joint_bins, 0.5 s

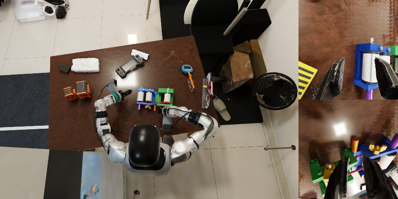R joints -76 -67 76 -24 -26 -16 49, 243 -67 87, 21 35 -91, 9 92 37, 20. L joints -46 41 4 25 -80 72 8, 375 143 81, 56 -56 -61, -8 -77 63, 49. Camera 1 -12 1078, 31 2 -95, 1 -100 -1

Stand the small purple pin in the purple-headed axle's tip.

146 87 136 106 88 131 125 65 128 128 128 128 128 128 128 160
